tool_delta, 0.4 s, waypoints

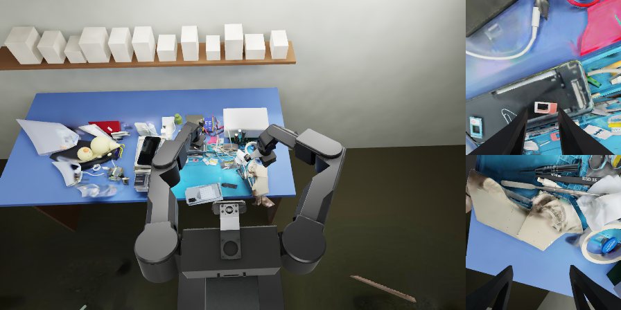R 159 1177 684, 0 100 0, -43 0 90, 61. L -180 1251 813, -1 100 8, 93 4 -37, 34. Camera 1287, 1 85 52, 100 -1 0

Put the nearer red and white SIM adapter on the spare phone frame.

R500500500500500500501 L480510443499501502499
